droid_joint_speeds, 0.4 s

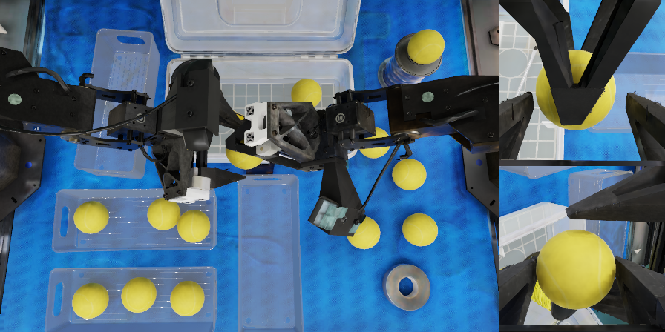R joints 2 -1 29 2 12 -90, -10 12 183, -2 77 -64, 1 64 77, 52. L joints -1 -7 36 -1 12 -3, -13 25 180, -2 -76 -65, -100 -1 5, 62. Camera -137 10 678, 20 0 -98, 1 -100 0

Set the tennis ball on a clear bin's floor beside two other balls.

[0.00, 0.00, 0.00, 0.01, 0.00, -0.02, 0.25, 0.01, 0.00, 0.00, -0.02, 0.00, 0.02, 0.00]
